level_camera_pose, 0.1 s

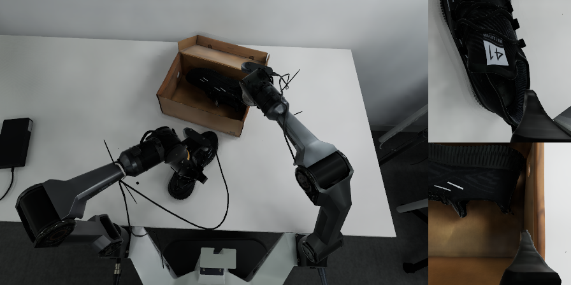R 132 714 473, 9 92 39, 95 3 -30, 43. L -54 736 231, 17 98 1, 77 -13 -63, 35. Camera 882, 2 91 41, 100 -2 0
R533678368509592539595503470043 L486684308517598501577487437035

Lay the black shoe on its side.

L487690307509600503577496437036
